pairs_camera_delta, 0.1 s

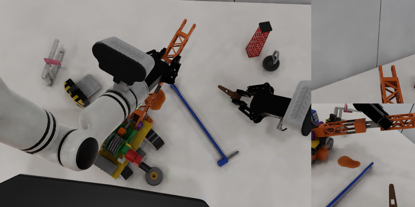R 195 -13 767, -65 -22 73, 42 -90 11, 17. L 29 -100 715, 47 -50 72, 84 50 -20, 27. Camera 756, 0 -38 -93

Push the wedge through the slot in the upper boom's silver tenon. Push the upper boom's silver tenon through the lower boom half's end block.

R: position x=+0 y=+0 z=+0 rotation rx=+0.0 ry=+0.1 rz=+0.1 grip=-15 | L: position x=-2 y=+7 z=+0 rotation rx=-0.1 ry=-0.1 rz=+0.3 grip=-11
